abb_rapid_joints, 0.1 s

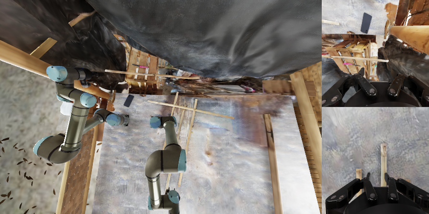R joints -84 -59 87 -118 -90 -163, -647 -411 91, 0 0 -100, 18 98 0, 50. L joints 72 -127 111 -103 -82 -16, 374 271 420, 48 0 -88, -1 100 0, 88. Camera 21 -292 1103, 15 4 -99, 6 -100 -3
T_ROB_R: MoveAbsJ [-84.4,-59.1,86.5,-117.7,-89.9,-163.2], vmax, fine, tool0;
T_ROB_R: g_MoveTo 50.4;
T_ROB_L: MoveAbsJ [71.9,-126.9,111.4,-102.9,-81.5,-16.0], vmax, fine, tool0;
T_ROB_L: g_MoveTo 87.6;

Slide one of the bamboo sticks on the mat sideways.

T_ROB_R: MoveAbsJ [-85.7,-59.0,88.9,-120.2,-89.9,-164.9], vmax, fine, tool0;
